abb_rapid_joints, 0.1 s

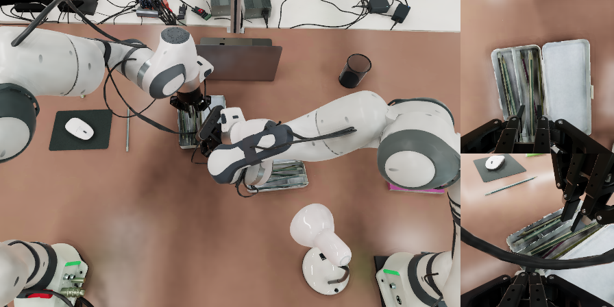R joints 34 53 31 -104 39 199 -62, 422 116 36, 30 61 -74, 91 -43 1, 1. L joints -26 32 -12 -107 6 138 -41, 510 146 73, -3 -3 -100, 2 -100 3, 20. Camera -23 14 965, 39 0 -92, 3 -100 1
T_ROB_R: MoveAbsJ [33.9,52.7,31.5,-104.2,39.3,199.2,-62.4], vmax, fine, tool0;
T_ROB_R: g_MoveTo 0.5;
T_ROB_L: MoveAbsJ [-25.7,31.6,-11.8,-107.4,6.4,137.6,-41.3], vmax, fine, tool0;
T_ROB_L: g_MoveTo 19.6;

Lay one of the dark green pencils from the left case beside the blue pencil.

T_ROB_R: MoveAbsJ [33.8,52.3,31.5,-105.3,39.8,198.8,-62.3], vmax, fine, tool0;
T_ROB_R: g_MoveTo 0.2;
T_ROB_L: MoveAbsJ [-27.7,34.8,-9.7,-104.8,8.8,137.7,-44.5], vmax, fine, tool0;
T_ROB_L: g_MoveTo 20.1;
